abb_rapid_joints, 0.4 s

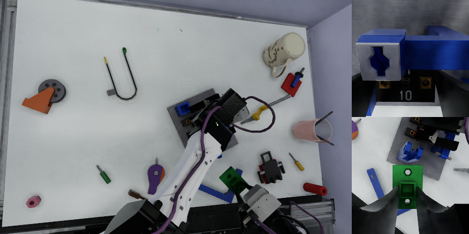R joints 66 64 64 -48 25 7, 177 -83 210, 64 37 -68, 67 -70 25, 22. L joints -43 129 105 -40 11 20, 363 -58 38, 20 -44 -88, -91 -41 0, 80. Camera 297 199 700, 12 -23 -97, -2 -97 23
T_ROB_R: MoveAbsJ [65.6,64.3,63.5,-47.8,25.5,6.6], vmax, fine, tool0;
T_ROB_R: g_MoveTo 22.1;
T_ROB_L: MoveAbsJ [-42.8,129.3,105.4,-39.7,11.1,20.2], vmax, fine, tool0;
T_ROB_L: g_MoveTo 79.7;

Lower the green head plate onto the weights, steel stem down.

T_ROB_R: g_MoveTo 0.0;
T_ROB_L: MoveAbsJ [-43.0,129.7,105.4,-39.4,11.1,20.0], vmax, fine, tool0;
T_ROB_L: g_MoveTo 76.6;
